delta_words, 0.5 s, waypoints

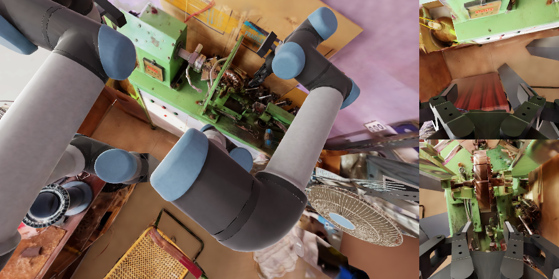R 311 548 392, -14 99 6, 52 2 85, 44. L -224 510 355, 1 100 2, 79 0 -61, 85. Camera 828, 20 96 21, 98 -20 0

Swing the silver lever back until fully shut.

R right 195 down 46 near 90 tipnear 5 cw 4 tipright 7 open 1
